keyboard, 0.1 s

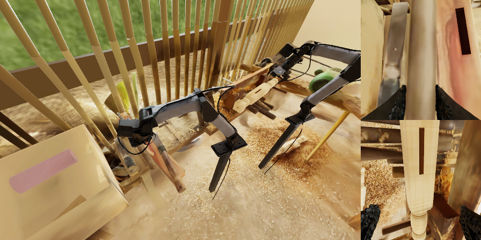R 669 502 946, -23 93 28, -59 -36 72, 92. L -226 603 458, -40 85 34, 79 13 60, 33. Camera 723, 0 70 72, 100 0 0

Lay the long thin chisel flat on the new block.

L> d6 w9 e2 j1 x33
